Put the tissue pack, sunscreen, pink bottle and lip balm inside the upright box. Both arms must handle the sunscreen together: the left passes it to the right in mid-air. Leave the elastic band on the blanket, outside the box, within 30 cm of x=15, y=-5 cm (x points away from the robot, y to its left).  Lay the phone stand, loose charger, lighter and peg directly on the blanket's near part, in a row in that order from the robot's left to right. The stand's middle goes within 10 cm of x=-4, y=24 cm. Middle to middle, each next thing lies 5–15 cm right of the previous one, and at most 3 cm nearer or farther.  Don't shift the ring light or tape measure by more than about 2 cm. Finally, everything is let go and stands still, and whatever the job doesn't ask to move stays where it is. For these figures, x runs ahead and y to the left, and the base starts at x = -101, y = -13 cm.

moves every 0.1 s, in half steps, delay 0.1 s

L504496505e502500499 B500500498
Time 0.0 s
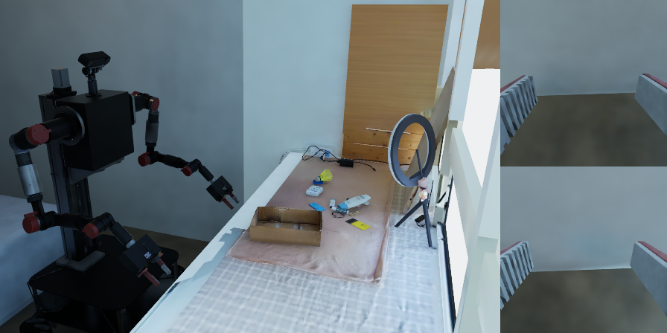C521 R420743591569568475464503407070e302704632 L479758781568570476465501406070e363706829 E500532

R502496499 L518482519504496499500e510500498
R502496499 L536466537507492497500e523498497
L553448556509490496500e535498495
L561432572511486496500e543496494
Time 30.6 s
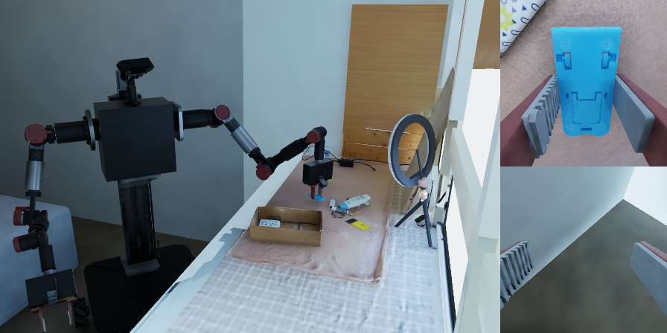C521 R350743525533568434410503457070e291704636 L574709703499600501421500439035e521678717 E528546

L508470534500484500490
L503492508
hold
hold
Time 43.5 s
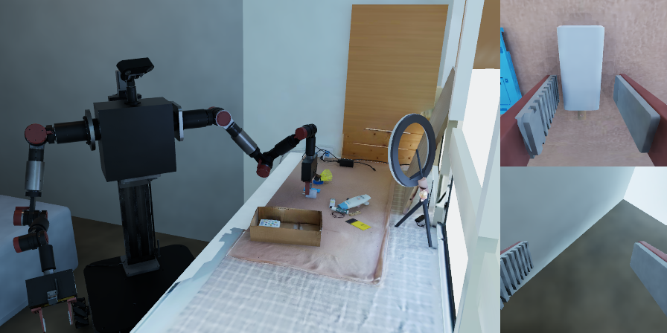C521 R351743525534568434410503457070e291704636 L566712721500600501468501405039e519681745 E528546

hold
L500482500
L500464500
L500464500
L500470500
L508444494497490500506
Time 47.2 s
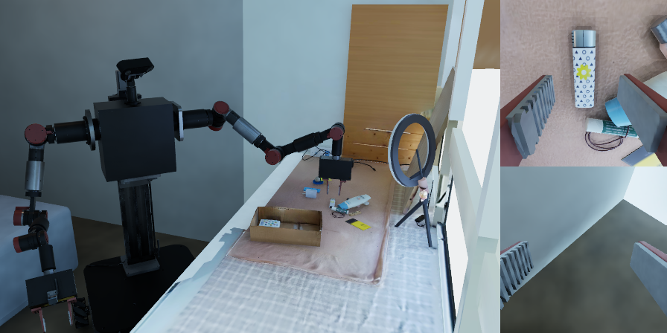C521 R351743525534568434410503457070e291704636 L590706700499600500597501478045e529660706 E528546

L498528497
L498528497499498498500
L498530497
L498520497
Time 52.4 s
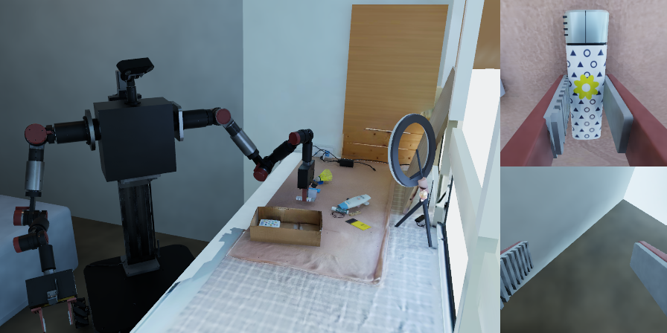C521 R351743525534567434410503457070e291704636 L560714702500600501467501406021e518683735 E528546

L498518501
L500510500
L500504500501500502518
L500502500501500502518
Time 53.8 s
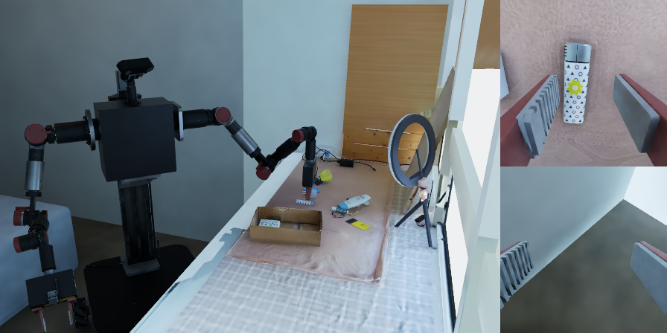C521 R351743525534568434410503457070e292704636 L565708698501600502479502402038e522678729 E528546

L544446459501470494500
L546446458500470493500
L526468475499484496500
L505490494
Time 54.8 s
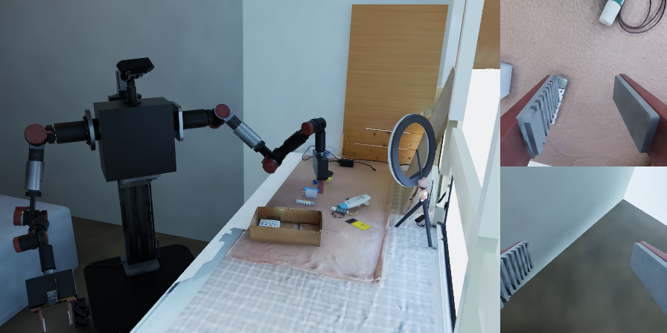C521 R351743525534568434410503457070e291704636 L576697689506600504504504400038e529667718 E528546

L575536456506460481500e498484457
L591534454508456471500e497478450
L599526459511460464500e496474445
L596512465513468460500e496470448
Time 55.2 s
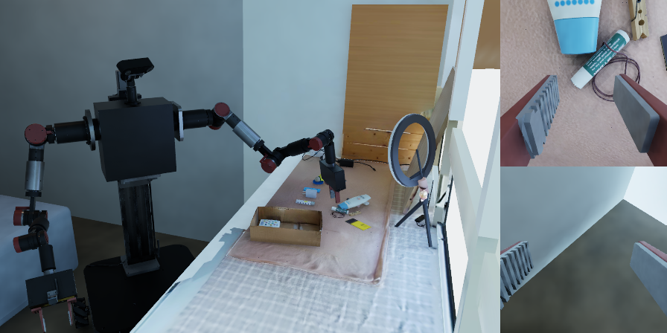C521 R351743525534568434410503457070e291704636 L590704681518598512531505405038e529665711 E528546

L584500469511476462500e495472454
L566492475509484468500e497476462
L540492483506492481500e498484477
L517496492501498492500e498494491
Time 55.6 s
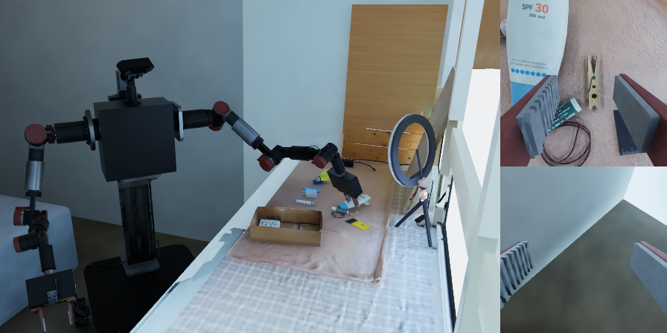C521 R351743525534568434410503457070e291704636 L608705675541588526551501414038e528659701 E528546

L503498498
hold
hold
hold
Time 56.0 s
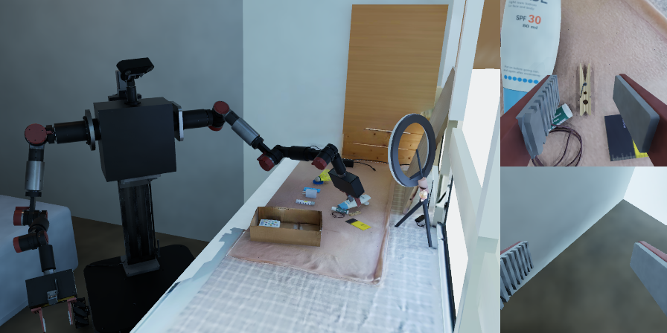C521 R351743525534568434410503457070e291704636 L610704674543586526551500414038e528658700 E528546

L500512500
L501524502
L503530500
L503530500
L501528502
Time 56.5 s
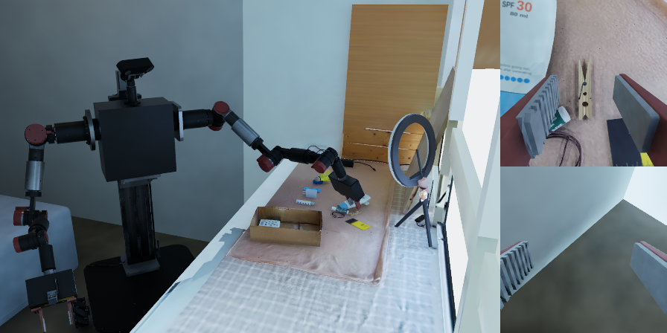C521 R351743525534568434410503457070e291704636 L610709674543586526551500414038e527660700 E528546

L501522502
L502522503
L506524505
L505520504
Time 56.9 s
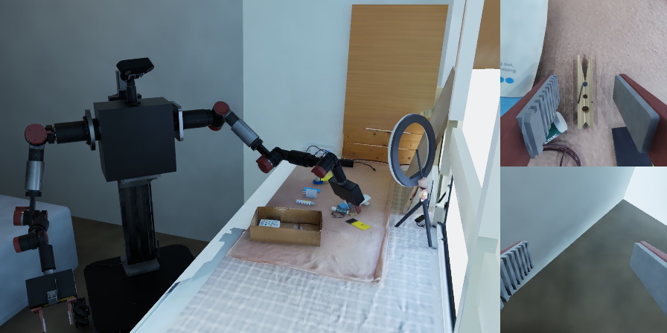C521 R351743525534568434410503457070e291704636 L611713674543586526551500414038e527661701 E528546

L501512502
L500510500
L500506500500500503493
L500502500500500503493
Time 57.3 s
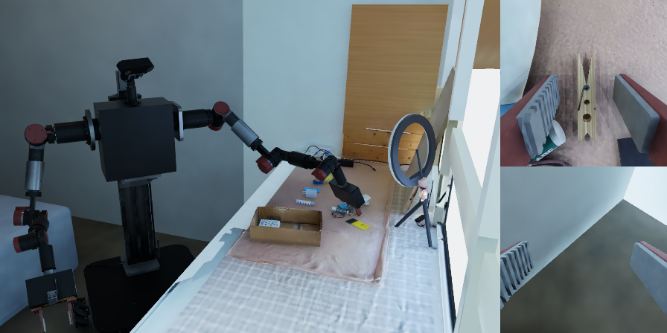C521 R351743525534568434410503457070e291704636 L611716675543586526551500414038e526662701 E528546

L500500500500500500486
L500500500500500500486
L500500500500500500486
L500500500500500500487
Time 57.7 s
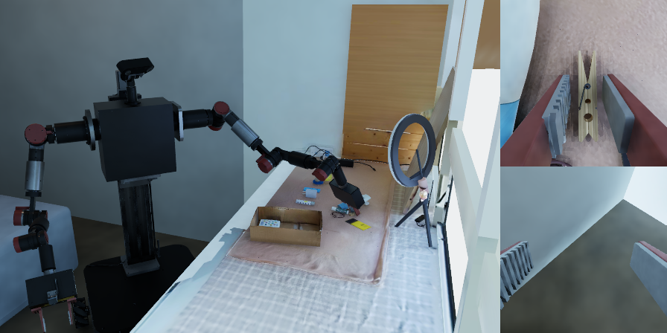C521 R351743525534568434410503457070e291704636 L611717675542587526551501414020e527661700 E528546

L500502500500500500489
L500500500500500500492
L500500500500500500493
L500500500500500500495
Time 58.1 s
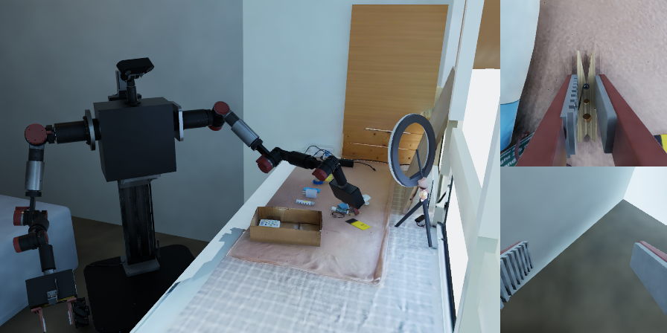C521 R351743525534568434410503457070e291704636 L611717675542587526551501414011e527661700 E528546

L500500500500500500495
L500482500
L500464500
L502464499
L500470500
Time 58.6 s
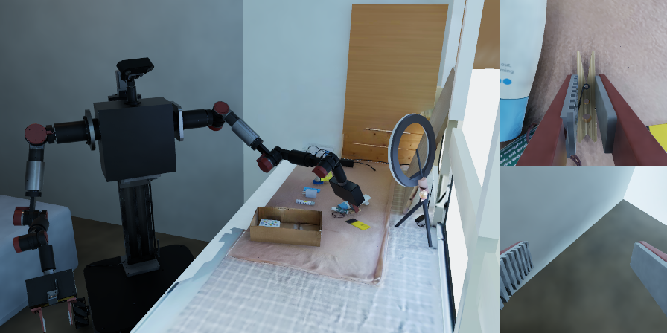C521 R351743525534568434410503457070e291704636 L611714674542587526551501414011e527660700 E528546

L483450470498514501490
L468430441498530501490
L461426432496534501490
L461426432496534501490
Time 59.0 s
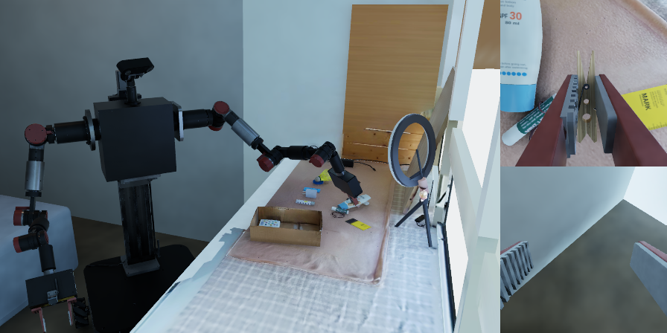C521 R351743525534568434410503457070e291704636 L607701667545587519538500408011e527659700 E528546

L478458461498518501490
L494490489
hold
hold
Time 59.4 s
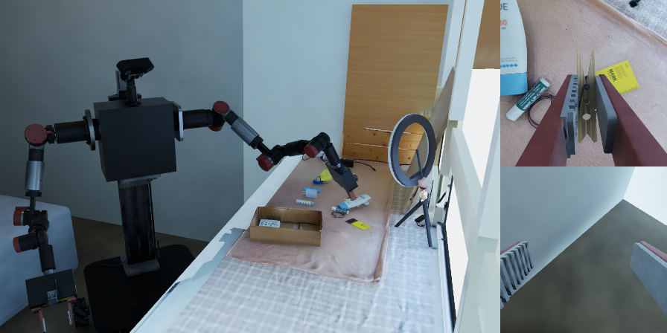C521 R351743525534568434410503457070e291704636 L603693660546588512528499404011e527658698 E528546

hold
L497502500499502498490e499506506
L490508500499504498490e497516510
L481518502500508500490e494528515
L474526502500512500490e488538521
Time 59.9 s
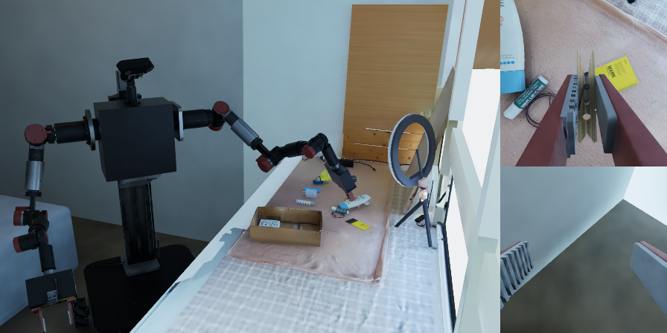C521 R351743525534568434410503457070e291704636 L602694660547588511525498403011e526661700 E528546

L465532504500516500490e484548529
L456536508501518502490e483554538
L446540515501522502490e478560547
L441540522500524500490e474564555
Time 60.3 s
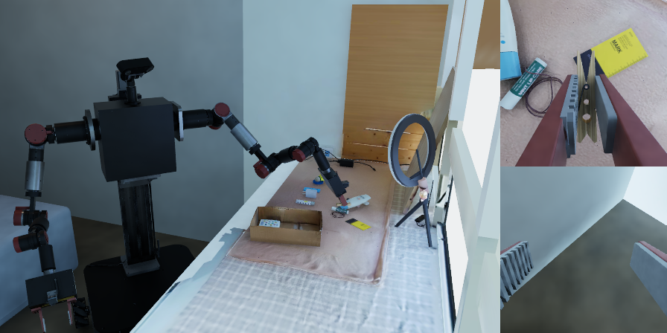C521 R350743525534568434410503457070e291704636 L594700661548588504513498401011e523671706 E528546

L434538529502524499490e470562563
L428534534502524499490e469558568
L424530539502524499490e467552572
L424526545503524500490e465546574
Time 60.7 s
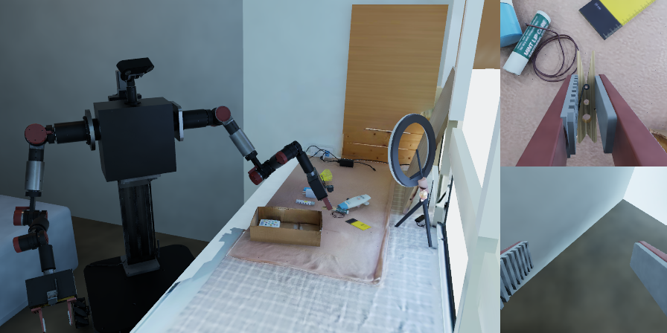C521 R350743525533568434410503457070e291704636 L580707666549587496494498400011e517683719 E528546

L424520549503524500490e467538572
L429512548502522499490e466532571
L435508546502520499490e469524566
L441504542502518499490e473518558
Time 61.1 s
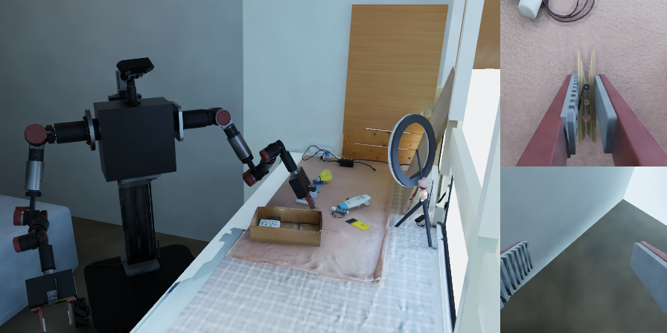C521 R350743525533567434410503457070e291704636 L564710676548587488477499403011e510690734 E528546

L451502534502516499490e478512547
L463500528502510499490e484508535
L479500516500506500490e490504520
L492502506e496502508
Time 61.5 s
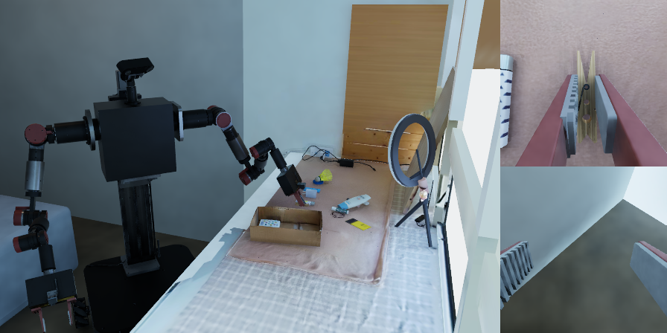C521 R350743525533567434410503457070e291704636 L555710682547587484468500405011e506693743 E528546

hold
hold
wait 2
L500512500
L500524500
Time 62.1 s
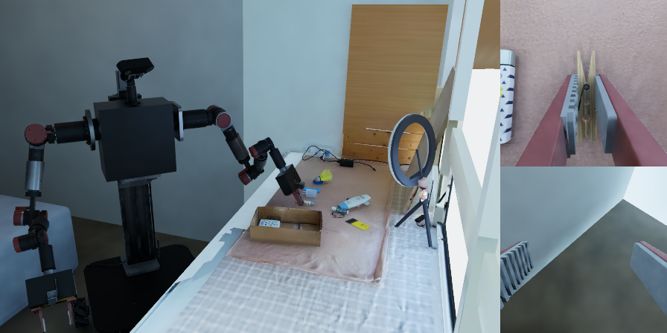C521 R350743525533567434410503457070e291704636 L555711683547587484467500406011e505693744 E528546

L500528500503500500490
L500524500
L500516500
L500512500
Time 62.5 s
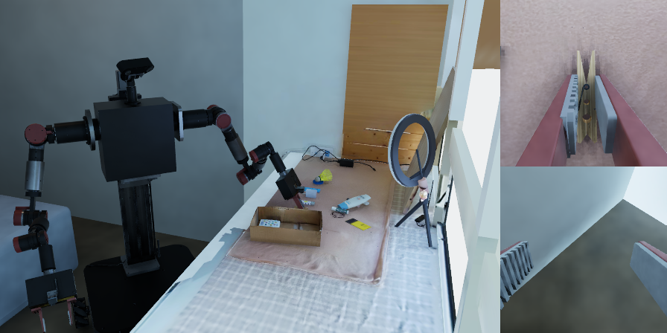C521 R350743525533567434410503457070e291704636 L555715683547587484467501406011e503694746 E528546

L500506500500500500517
L498502501500500500517
L500500500500500500512
hold
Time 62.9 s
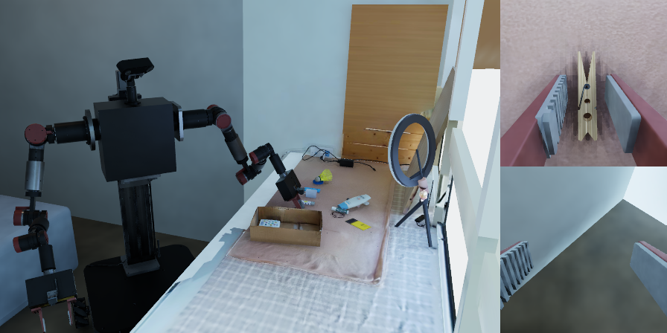C521 R350743525533567434410503457070e291704636 L555716683547587485467501406027e503695746 E528546

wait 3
L500482500
L500464500
L521454494500494500540e526490458
L539452488502490499540e534482445
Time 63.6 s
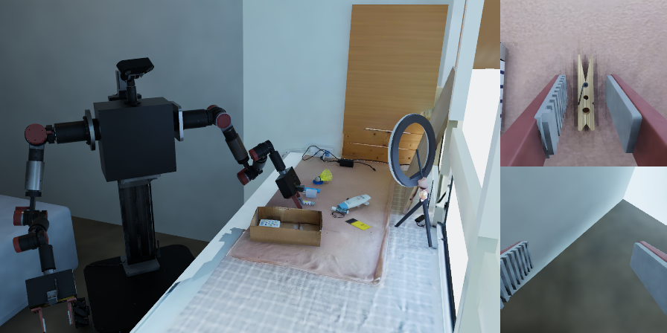C521 R351743525534567434410503457070e291704636 L555712683547587485468501405032e505693743 E528546

L545448484500488497533
L546448485499488498521
L528468491499492498509
L508490497
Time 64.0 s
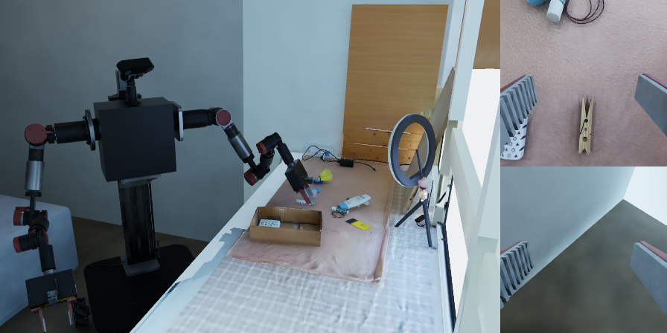C521 R351743525534568434410503457070e291704636 L564702680549587489476502403070e512689733 E528546

hold
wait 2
L506500498e503498498
L523500498500494500500e507494492
L545500496499486498500e515488486
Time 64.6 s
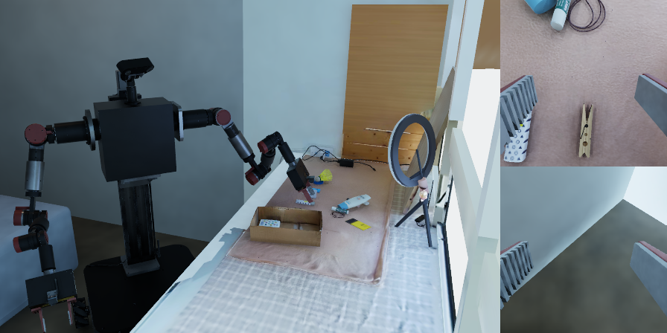C521 R351743525534568434410503457070e291704636 L565702680549587490477502403070e514688732 E528546

L566498495499480496500e520482480
L583496498499476496500e526476475
L594496502499472496500e530470473
L600494510499470496500e531466472
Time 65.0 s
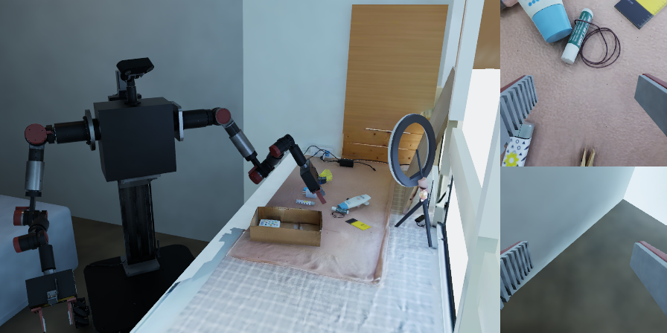C521 R351743525534567434410503457070e291704636 L580702680552586498493502400070e518684728 E528546

L604494519499470496500e530464473
L602492526498468494500e528462474
L594492532498470494500e528462477
L583494538499472496500e526464481
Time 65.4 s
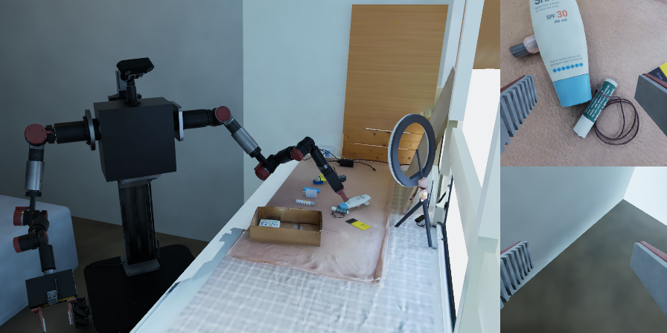C521 R351743525534568434410503457070e291704636 L601702684554584510516501401070e524676723 E528546

L572496539500476497500e522466483
L555496534500480497500e518472487
L540496527499484498500e513478490
L523498518499492498500e506488495
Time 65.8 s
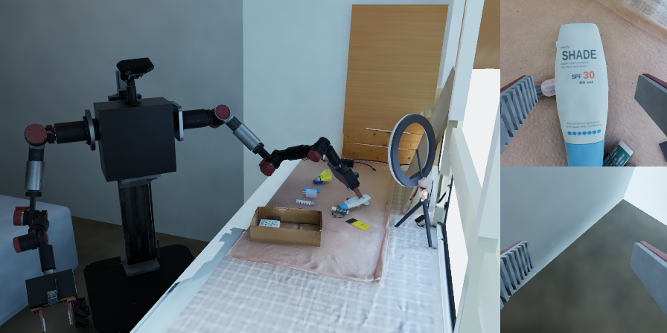C521 R351743525534568434410503457070e291704636 L615701692553583519533501406070e528670720 E528546

L509498506e502496499
hold
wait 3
L503512500
L506522501501498502500
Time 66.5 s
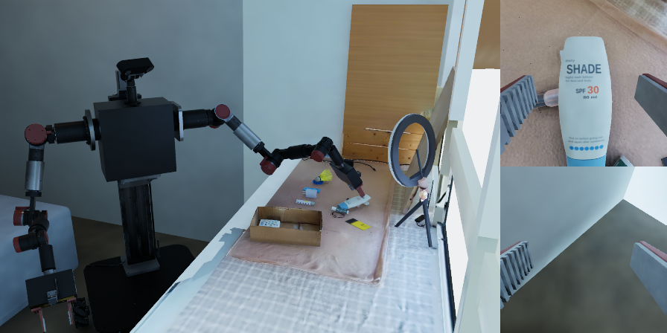C521 R351743525534568434410503457070e291704636 L617701693553582520535500406070e529669719 E528546

L507526502
L508528504
L510526503
L508526504
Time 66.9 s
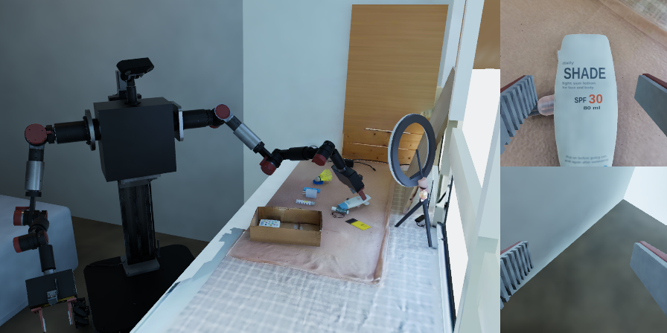C521 R351743525534567434410503457070e291704636 L619706694553582521536500407070e528669719 E528546

L507526502
L504520502
L500512500
L500506500500502500460
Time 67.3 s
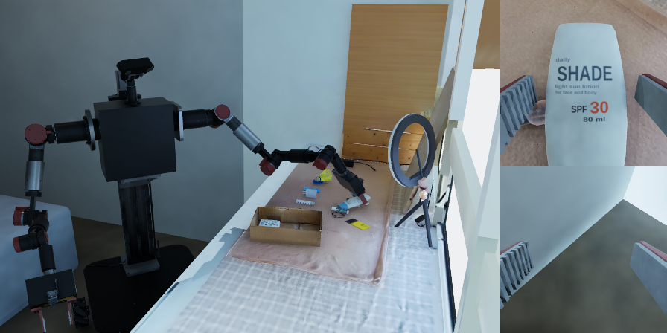C521 R351743525534567434410503457070e291704636 L620710694553582521536501407070e528670719 E528546

L500502500500502500460
L500500500500500500460
L500500500500500500460
L500500500500500500460
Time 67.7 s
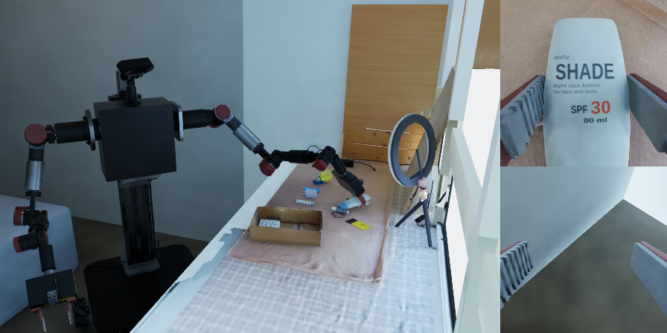C521 R351743525534567434410503457070e291704636 L620711694553582521535501406053e528671720 E528546

L500500500500500500460
L500482500
L500464500
L500464500
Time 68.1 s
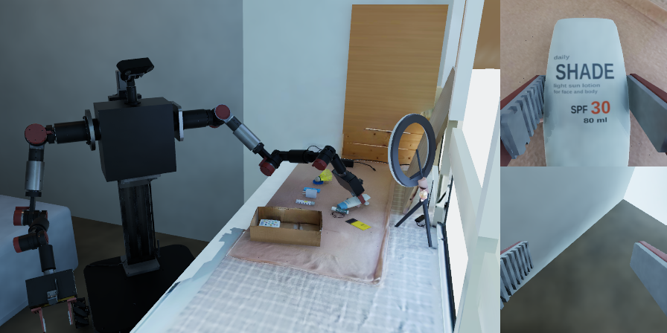C521 R351743525534568434410503457070e291704636 L620709694553582521535501406053e528670719 E528546

L500470500
L486454465494506505490
L471436432487512510490
L469426418484514512490
